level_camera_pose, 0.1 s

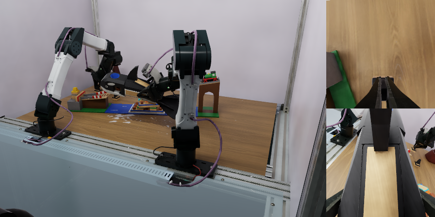R -84 334 1053, -87 33 36, 25 -33 91, 63. L -365 432 1421, -44 87 21, 46 2 89, 5. Camera 503, 0 37 93, 100 0 0
R479584513413533536525467591063 L409608605456587521546502589005

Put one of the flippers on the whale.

R476583518410523538515437576051 L413591594465587535571500571000
